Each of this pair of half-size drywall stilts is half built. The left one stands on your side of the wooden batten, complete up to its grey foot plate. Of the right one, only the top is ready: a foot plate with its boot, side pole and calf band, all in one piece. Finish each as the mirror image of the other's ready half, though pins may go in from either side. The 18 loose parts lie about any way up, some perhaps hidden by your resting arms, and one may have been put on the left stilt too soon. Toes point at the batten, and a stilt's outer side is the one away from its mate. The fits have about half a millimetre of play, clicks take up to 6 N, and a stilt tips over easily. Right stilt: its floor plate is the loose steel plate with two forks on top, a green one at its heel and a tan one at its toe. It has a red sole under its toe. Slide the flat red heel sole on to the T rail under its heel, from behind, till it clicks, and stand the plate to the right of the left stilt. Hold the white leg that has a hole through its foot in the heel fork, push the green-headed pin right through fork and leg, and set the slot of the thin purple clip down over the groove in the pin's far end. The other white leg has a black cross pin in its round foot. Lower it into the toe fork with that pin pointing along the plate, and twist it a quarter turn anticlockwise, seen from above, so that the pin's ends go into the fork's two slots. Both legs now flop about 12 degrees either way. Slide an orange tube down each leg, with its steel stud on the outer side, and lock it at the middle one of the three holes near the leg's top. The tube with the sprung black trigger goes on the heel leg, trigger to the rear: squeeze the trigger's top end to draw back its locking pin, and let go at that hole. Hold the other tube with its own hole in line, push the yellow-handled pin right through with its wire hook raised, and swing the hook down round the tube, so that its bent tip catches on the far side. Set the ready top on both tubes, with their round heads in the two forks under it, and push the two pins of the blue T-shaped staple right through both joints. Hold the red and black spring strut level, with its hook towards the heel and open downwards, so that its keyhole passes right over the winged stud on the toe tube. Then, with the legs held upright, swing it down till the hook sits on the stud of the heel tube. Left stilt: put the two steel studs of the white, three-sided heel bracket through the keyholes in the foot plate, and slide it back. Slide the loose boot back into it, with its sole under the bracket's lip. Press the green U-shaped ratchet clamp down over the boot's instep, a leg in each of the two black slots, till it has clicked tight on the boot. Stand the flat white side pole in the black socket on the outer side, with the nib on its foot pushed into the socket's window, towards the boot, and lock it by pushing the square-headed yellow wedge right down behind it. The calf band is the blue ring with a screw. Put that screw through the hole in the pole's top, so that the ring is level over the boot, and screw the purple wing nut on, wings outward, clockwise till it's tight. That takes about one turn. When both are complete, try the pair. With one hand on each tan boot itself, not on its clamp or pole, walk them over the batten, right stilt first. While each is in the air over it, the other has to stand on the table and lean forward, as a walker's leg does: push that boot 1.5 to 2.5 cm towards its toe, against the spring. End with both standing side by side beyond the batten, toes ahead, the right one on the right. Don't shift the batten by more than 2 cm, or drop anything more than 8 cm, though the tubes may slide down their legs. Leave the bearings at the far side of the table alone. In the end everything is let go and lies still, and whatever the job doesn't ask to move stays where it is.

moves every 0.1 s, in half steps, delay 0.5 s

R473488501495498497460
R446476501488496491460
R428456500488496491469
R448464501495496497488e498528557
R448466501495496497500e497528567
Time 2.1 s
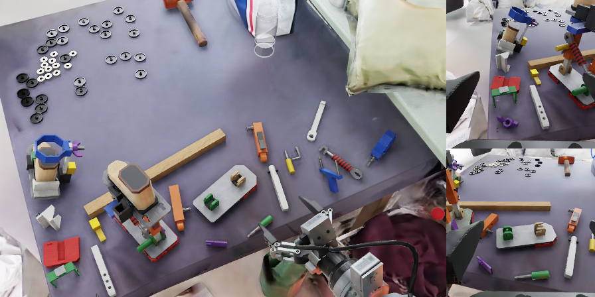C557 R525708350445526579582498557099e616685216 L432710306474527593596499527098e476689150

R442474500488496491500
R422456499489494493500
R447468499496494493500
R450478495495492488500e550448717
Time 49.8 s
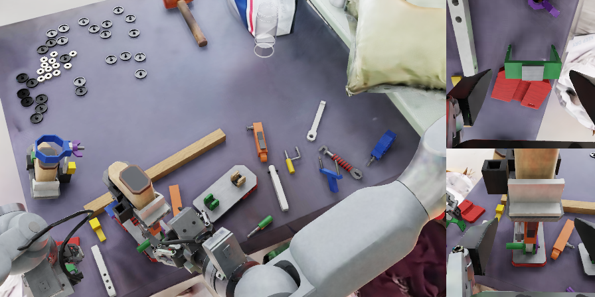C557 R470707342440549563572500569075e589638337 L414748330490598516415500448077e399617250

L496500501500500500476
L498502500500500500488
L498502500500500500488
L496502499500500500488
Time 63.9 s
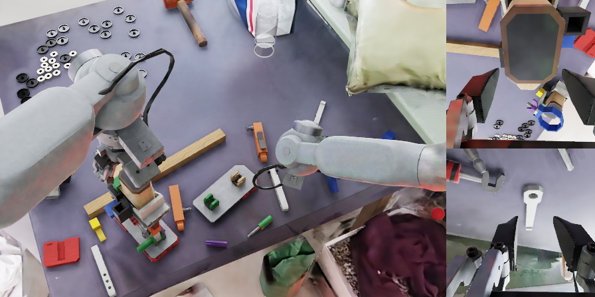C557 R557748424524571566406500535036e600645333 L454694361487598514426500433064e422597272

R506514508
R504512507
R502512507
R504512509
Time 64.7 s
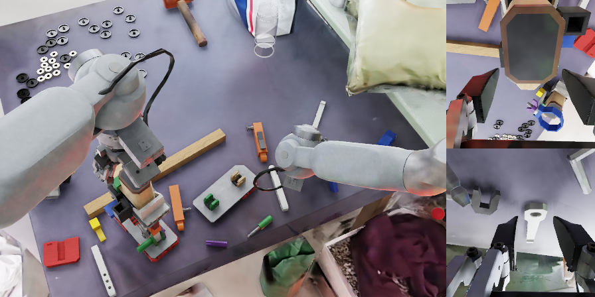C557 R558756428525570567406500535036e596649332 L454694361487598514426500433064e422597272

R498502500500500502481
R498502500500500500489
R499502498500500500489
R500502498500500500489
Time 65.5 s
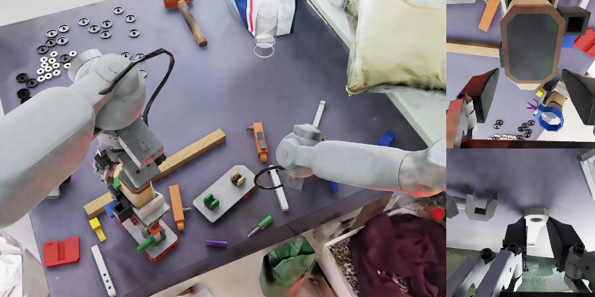C557 R559758429525570567406500535022e594650332 L454694361487598514426500433064e422596272

R499472498 L489454495
R497442495498502501490 L478410490
R485428488497502503490 L456418487
R473434475496504507490 L442458477
R470442464496504507490 L435482465
R479460478499502506490 L458486477
R477458476497502505490 L458494479e489476470
R480450466494506507490 L447502472e484476465
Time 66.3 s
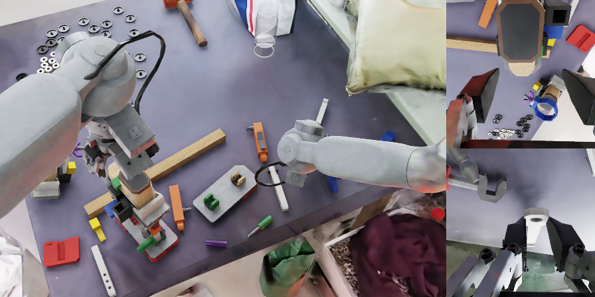C557 R560752428526571565407501536022e597647333 L451684359487598514426500433064e420592268

R468436465496506509490 L426500467
R475454477499502506490 L452500478
R477456476499502506490 L458510477
R480448466494506507490 L451518473
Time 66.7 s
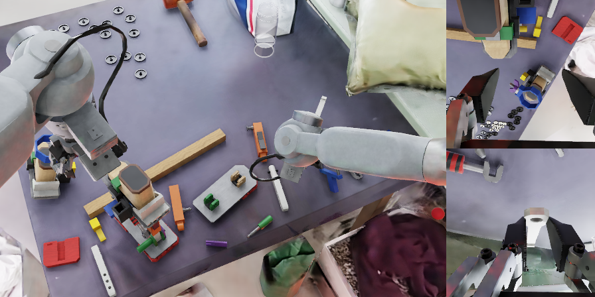C557 R556743422525574562408499539022e602641333 L440679355488598515426501433064e414590260

R470436464494506509490 L434524467
R475452477499502506490 L460518478
R479456476499502506490 L479538486
R480450466494506507490 L488560491e491522502
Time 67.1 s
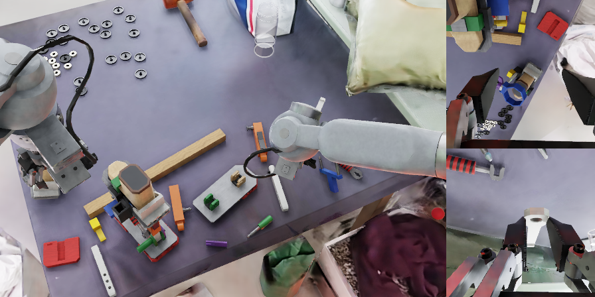C557 R552734415525577559409497542022e605637333 L430680349487598514426500433064e410587254

R470436464494506509490 L483576485
R477454478498504508490 L488550489
R479456476496504507490e503462503 L495520495
R480450464492504506490e501452504
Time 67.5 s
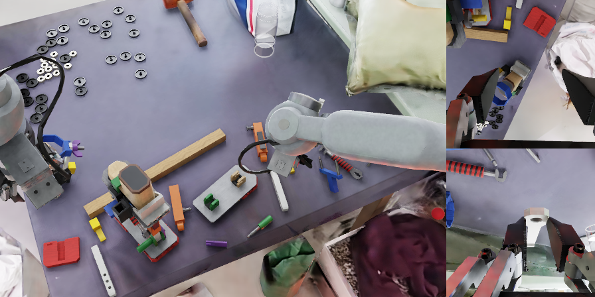C557 R548725408524580555411495545022e607634332 L420683345487598515426500433064e406590248

R475436467494504507490
R484458475497504505490
R481458477496504507490
R478448465494504509490e502452500
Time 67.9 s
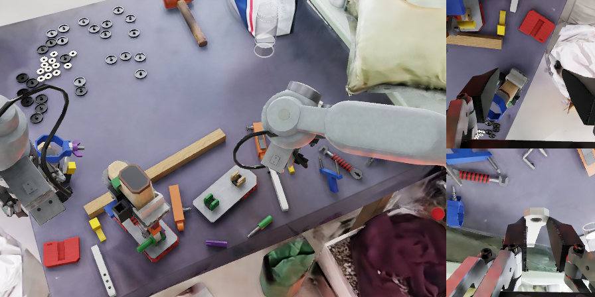C557 R544716401522584550413493549022e608630332 L418694343487598514425500433064e404593249

R472436464493506511490e500440500
R485454480497502505490
R483460477497502505490
R476454463492506506490
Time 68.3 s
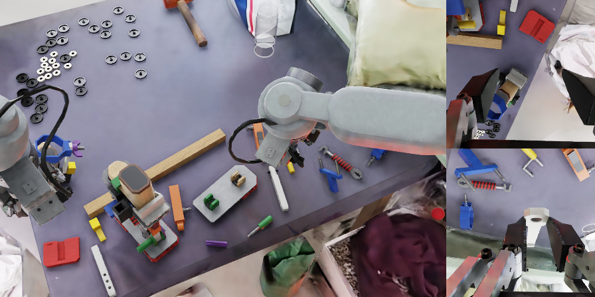C557 R541707394520587545415492552022e609623333 L418694343487598514425500433064e404593249

R469440461491506510490e494448499
R477456478496502507490e495448497
R480460481494504507490
R472458466487506509490
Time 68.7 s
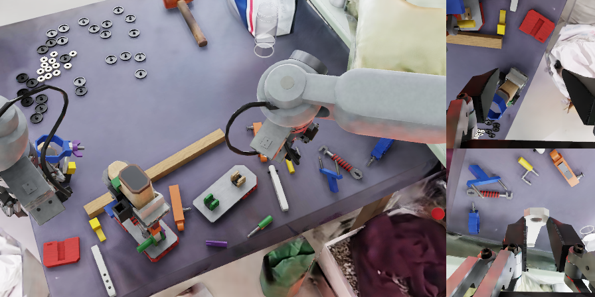C557 R537699388516590541417490555022e609616333 L418694343487598514426500433064e404593249

R459444467488506514490
R471458482496504509490
R472462480493504511490e493460494
R463460468484506513490e489458495
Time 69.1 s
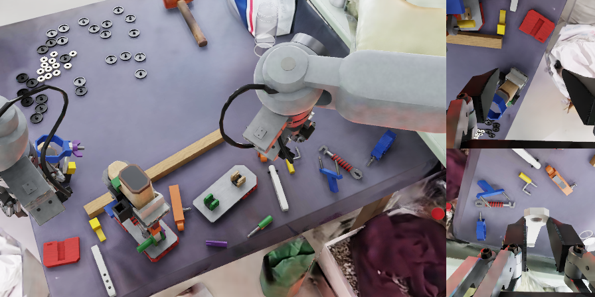C557 R532690380513593533420490559022e608608332 L418694343487598514426500433064e404594249

R458448471486508513490
R471466482491506510490
R468464480489504512490
R460458471484504513490e489464493
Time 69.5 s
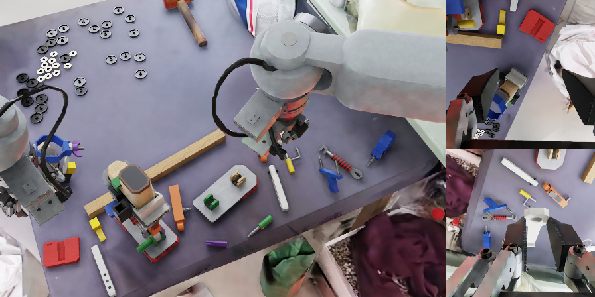C557 R526682372507597525423489563022e607603332 L418694343487598514426500433064e404594249

R450450469483504516490e485456492
R472466487493504511490
R473468485491504510490
R460462469484504513490e489474495
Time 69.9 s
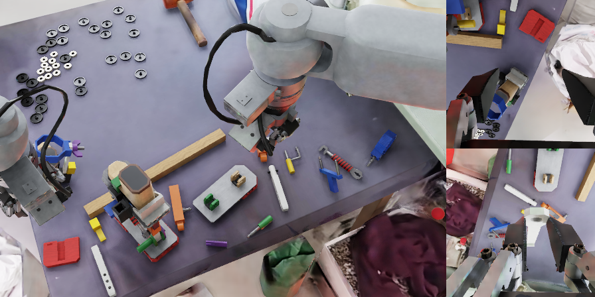C557 R519675366500599515426490567022e605598331 L418694343487598514426500433064e404594249

R451452467482504516490e485468494
R471466484491502510490
R469472486489502510490
R451468473482502514490
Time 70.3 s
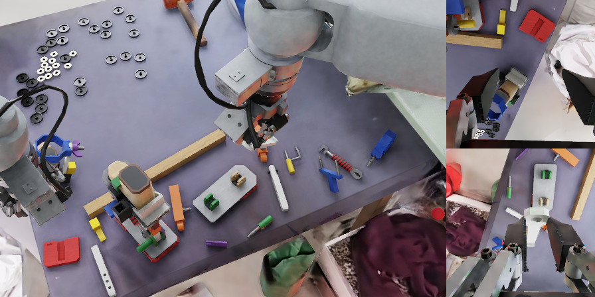C557 R511668360491599504429490570022e603593331 L418694343487598514426500433064e404594249

R441460471482502516490e478478498
R467476485489502510490e486466490
R465482491491500510490
R449482483484500514490
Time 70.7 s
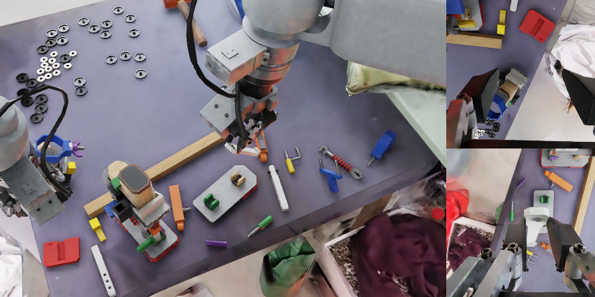C557 R503661353482598494431492572022e601589330 L418694343487598514426500433064e404594249

R436480477482500516490
R433482481482500516490e465498510
R428486482479498517490e460500511
R433492487482500516490
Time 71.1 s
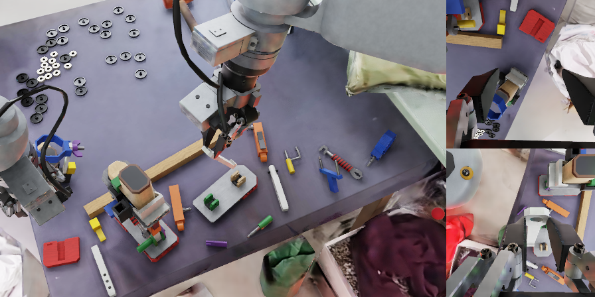C557 R494656347473595482432495573022e598586330 L418694343487598514426500433064e404594249

R430498491482500516490
R427500488482498516490
R424504489482500516490
R455502497489500510490
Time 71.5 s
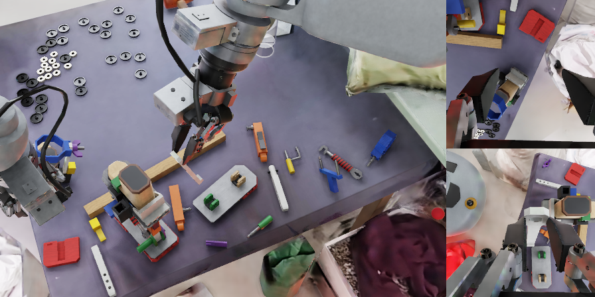C557 R481652342463588469432497573022e592588333 L418694343487598514426500433064e404594249

R463518509492500506490
R453534515492500506490
R449548516492500506490
R468530512495500505490
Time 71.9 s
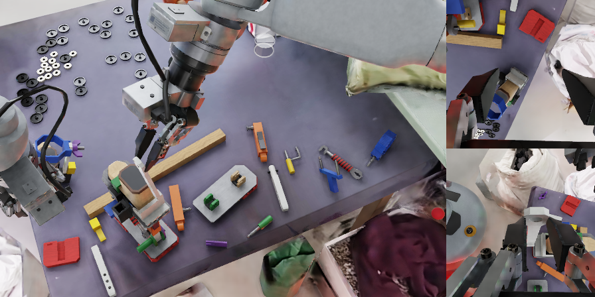C557 R467652338455578457431500572022e584593336 L418694343487598514426500433064e404594249

R479524517
R481524518e477502500
R484528514e477500500 Le494510499
R490526516 Le494510499
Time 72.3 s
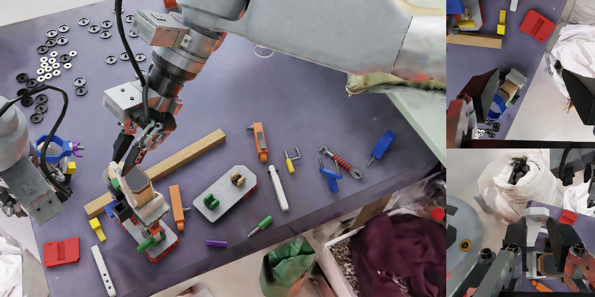C557 R458657339451572451430501572022e576598338 L418694343487598514426500433064e404594249

R490518514
R491516510
R494514509
R494514509
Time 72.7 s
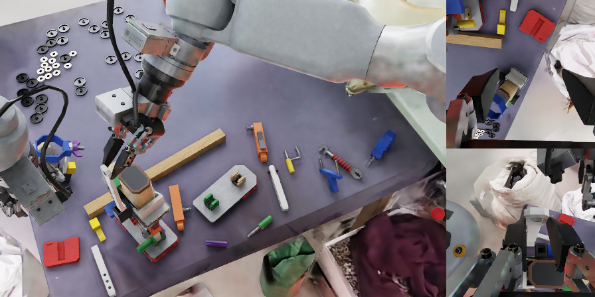C557 R453663341450570450430502572022e571602339 L418694344487598514426500433064e404594249

R493514511
R494512509
R496508507e492492498
R499504504e497488497
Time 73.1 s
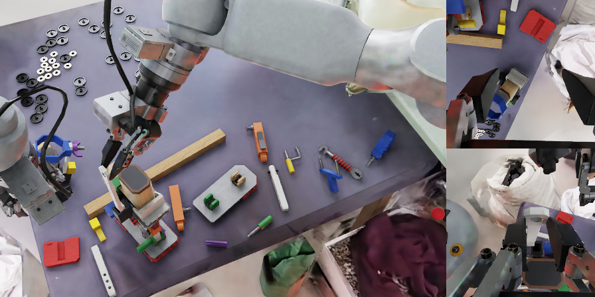C557 R452667343450571450430502572022e568603339 L418694344487598514426500433064e404595248

R499500506
R499496504
R500496502
R500496502
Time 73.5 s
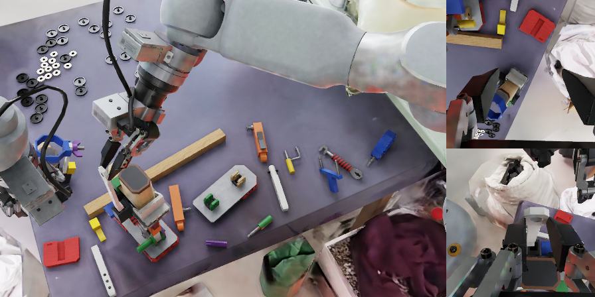C557 R451669344450570450430502572022e566604340 L418694343487598514426500433064e404595248

R499498504
R499498504
hold
hold
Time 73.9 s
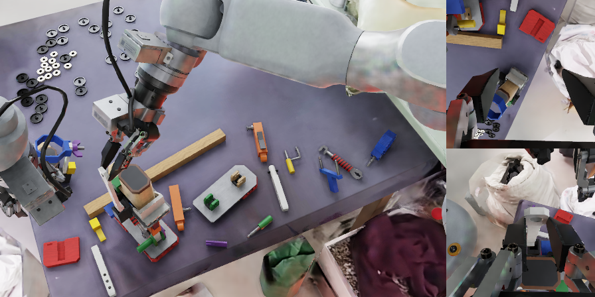C557 R451670345450571450431502572022e565603339 L418694343487598514426500433064e404595248

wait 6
R498504501
R497510503502502500490
R495516503
R500514498
R502508499
hold
hold
hold
R500508498
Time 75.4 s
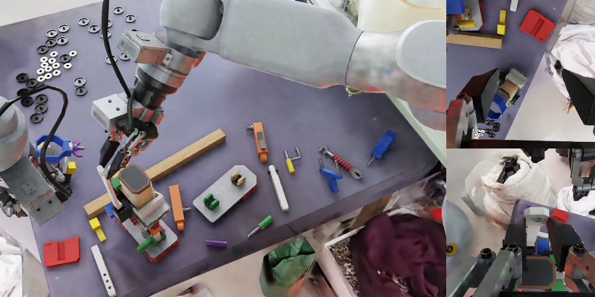C557 R450671346449571451431500573022e565603339 L418694343487598514426500433064e404595248

R500514498
R500512498
R500512500
R500514500
R500510500
R500510500
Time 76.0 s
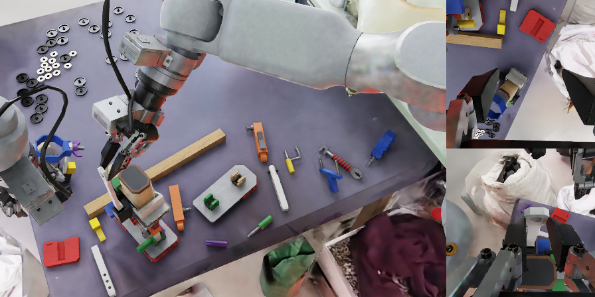C557 R450672346449571451431500573022e565604339 L418694343487598514426500433064e404595248

R500512500
R500512500
R500512500
R500514500e498494500
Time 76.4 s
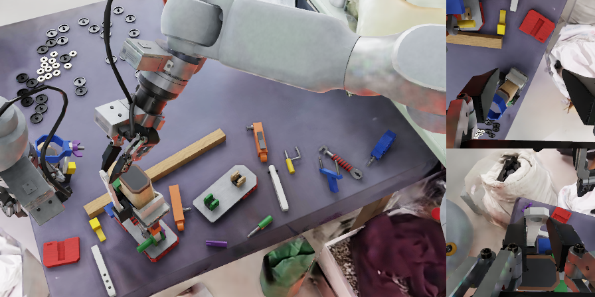C557 R450674346449571451431501573022e565605340 L418694343487598514426500433064e404595248

R500510500e498492500
R502510500
R500508500
R500508500
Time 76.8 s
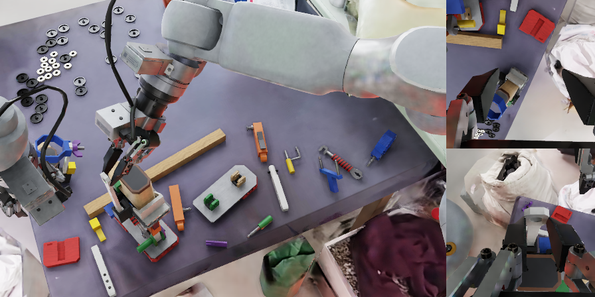C557 R450676346449571451431501573022e565606340 L418694343487598514426500433064e404595248

R500510500
R500514500
R500512500
R500512500
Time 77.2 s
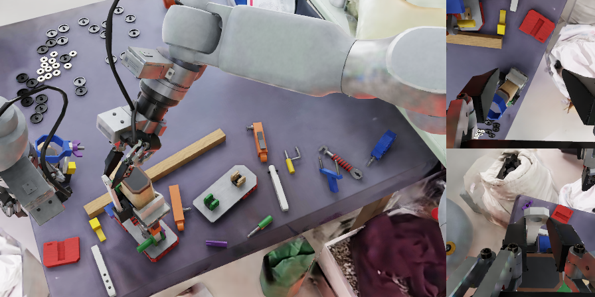C557 R450678346449571451431501573022e564606340 L418694343487598514426500433064e404595248

R500512500
R500512498
R500500500
hold
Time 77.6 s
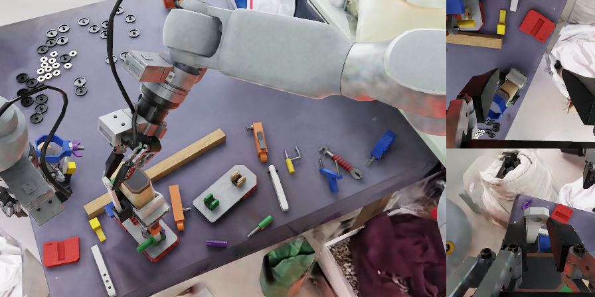C557 R450680346449571451431501573022e564606340 L418694343487598514426500433064e404595248

hold
hold
R502502500
R506502501
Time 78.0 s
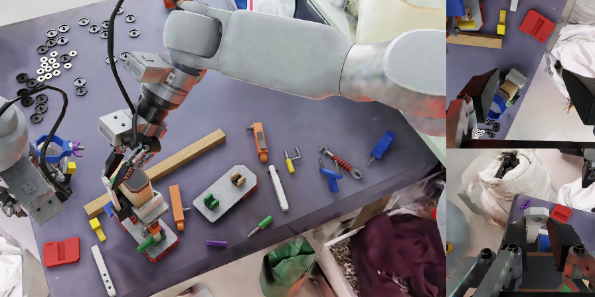C557 R450681346449571451431500573022e564607340 L418694343487598514426500433064e404595248

R509500504
R511500507
R509502506
R503502503
hold
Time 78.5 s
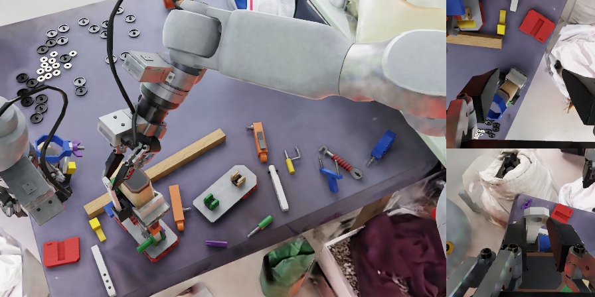C557 R450681346449571451431500573022e564607340 L418694343487598514426500433064e404595248

hold
hold
hold
hold
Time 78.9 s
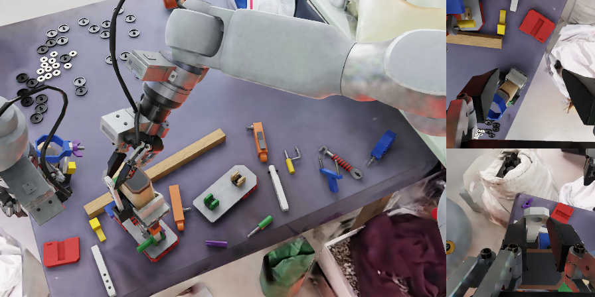C557 R451681346449571451431501573022e565607340 L418694343487598514426500433064e404595248

hold
R504502501
R504504501
R502506500502500499490
R502508500
R502508500
R502508500
R500500500
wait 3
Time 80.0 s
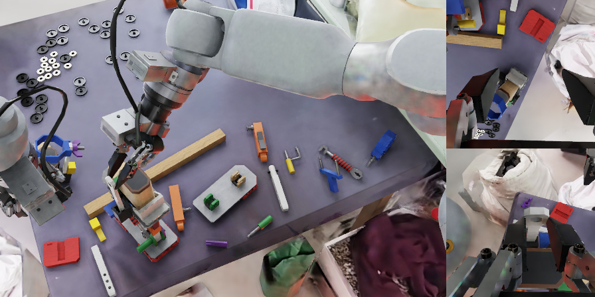C557 R451681346449571452431500572022e565607340 L418694343487598514426500433064e404595248

R500502500
R502502500
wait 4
R502502500500500500514
R502502500500500500507
hold
R497494497
R497494497
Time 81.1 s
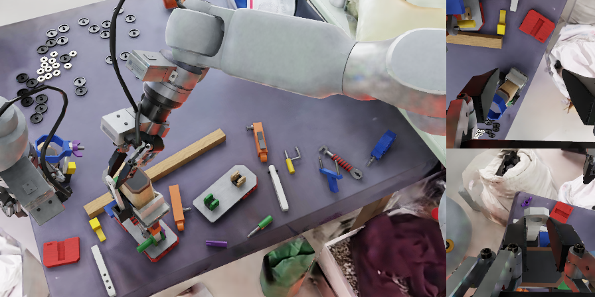C557 R451681347449572452431500573022e565606340 L418694343487598514426500433064e404595248

R497494497
R512474511
R526452527
R545438509510496502506
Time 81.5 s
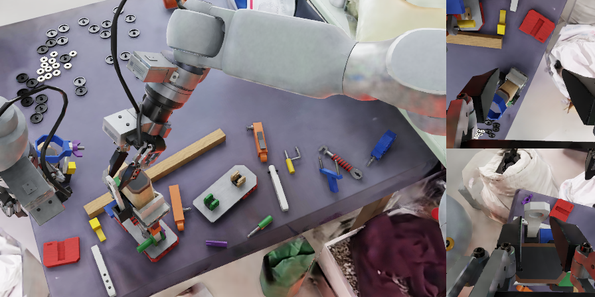C557 R452682347450572452431500573029e566606340 L418694343487598514426500433064e404595248

R555434477520488501506
R554444450522484502505
R547454446520484501500
R550462449521486499500
R530472464512490501500
R528472464512490501500
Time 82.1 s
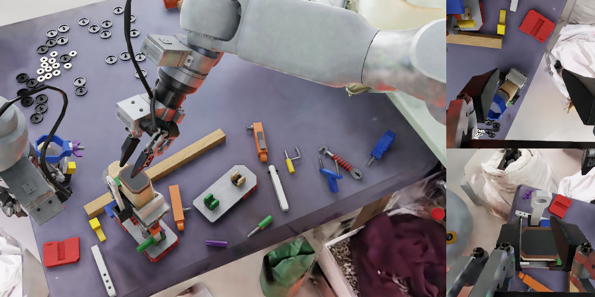C557 R460674349451575455430498571032e572601339 L418694343487598514426500433064e404595248

R539468460516488500500
R545454454520486501500
R527470466514492502500
R528474462516490502500
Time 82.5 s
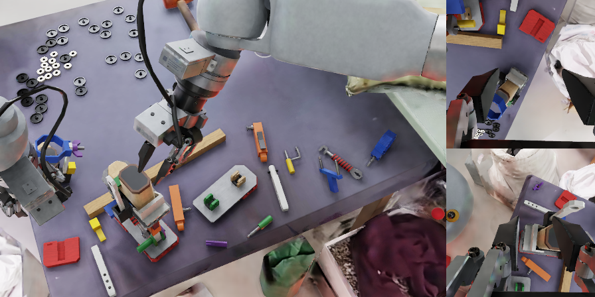C557 R469667342455581461424488564034e584592336 L418694343487598514426500433064e404595248

R540472456523486500500
R536468456520486501500
R518490461525482500500
R508512467531480500500
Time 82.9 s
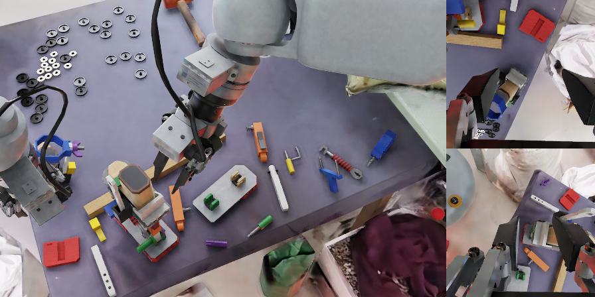C557 R478660335459585468419482556034e594585331 L418694343487598514426500433064e404595248

R488536472529480499500
R471554484525480498500
R471554491519484499500e463508517
R471554493519488499500e462514519
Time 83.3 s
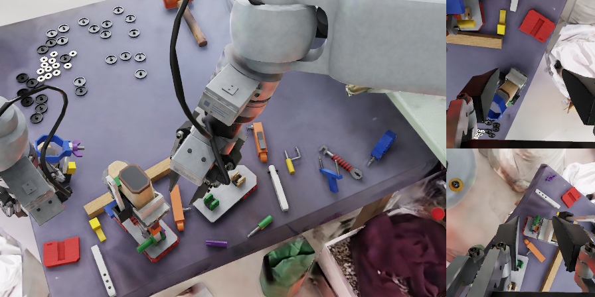C557 R485657328461590478415475546035e600581327 L418694343487598514426500433064e404595248

R464556495518488501500
R459560492518484501500
R474540496513490499500
R477542494513490499500
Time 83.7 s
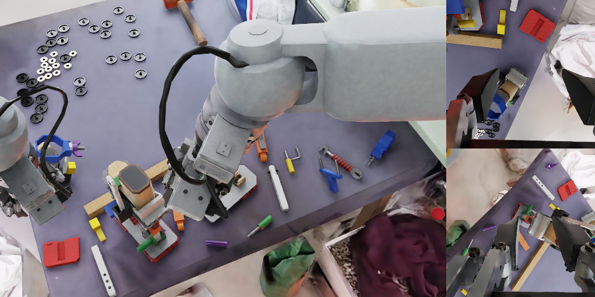C557 R482664326464593492410468528035e597578326 L418694343487598514426500433064e404595248

R467550502518488501500
R464566495519486497500
R477544494511492499500
R476542496511492499500e460522512
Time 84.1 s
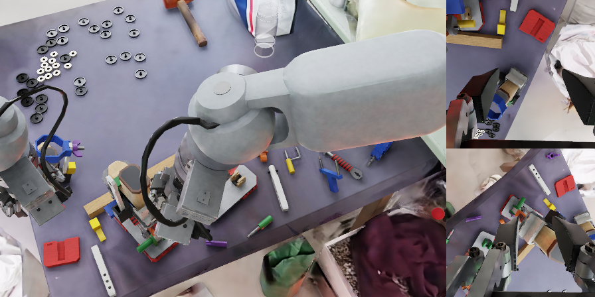C557 R475676326465593502408465515035e588580330 L418694343487598514426500433064e404595248

R466550504518490501500e447526513
R458562494519486499500
R474542496511490499500
R475542500511492499500
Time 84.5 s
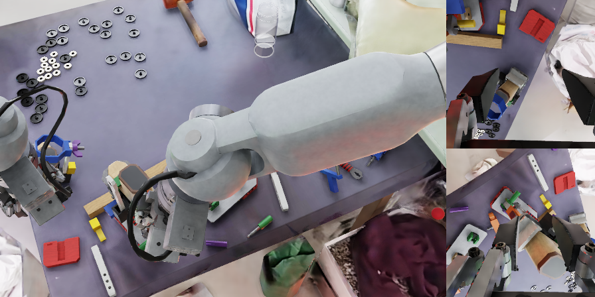C557 R469686327465593511407464504035e577581332 L418694343487598514426500433064e404595248

R466550506518490501500
R462564496521486499500
R476544496513492499500e461538509
R475544500513492499500e465548510
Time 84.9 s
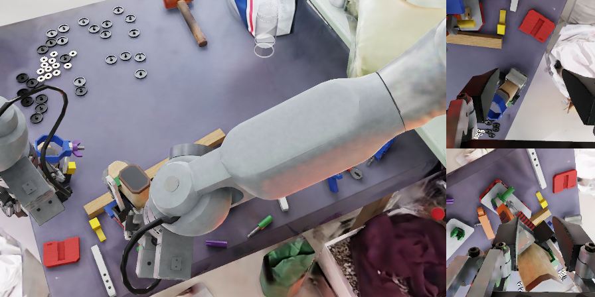C557 R463696328464591520407465492035e567585334 L418694343487598514426500433064e404595248

R465550501516490500500
R462562496519488499500
R475542500511492499500e466548504
R475544502511492499500e476560506
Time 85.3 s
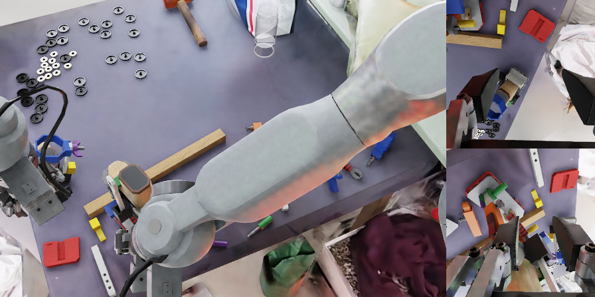C557 R457705329463588528408467481035e555589334 L418694343487598514426500433064e404595248

R464552503516490500500
R460564496519488499500
R475544500513492499500e476560498
R475542508513492499500e487570503
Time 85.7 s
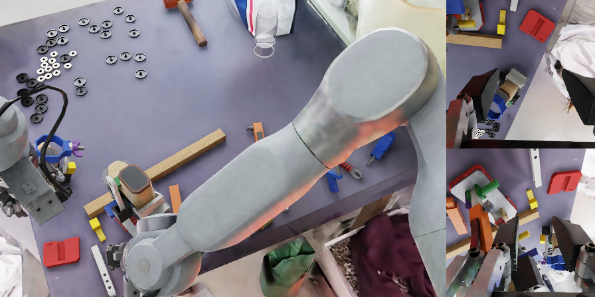C557 R451715330461585536409471470035e545597334 L418694343487598514426500433064e404595248

R467552508515492500500
R462564505518490501500
R476542506513494499500e495574497
R484542521507496498500e506566500
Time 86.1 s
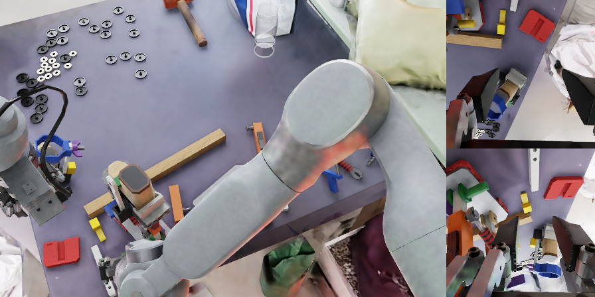C557 R445725330458580543412475460035e536608332 L418694343487598514426500433064e404595248

R470540536508494502500
R472546545510496501500
R482532530506498500500e509556496
R491520529e522548502
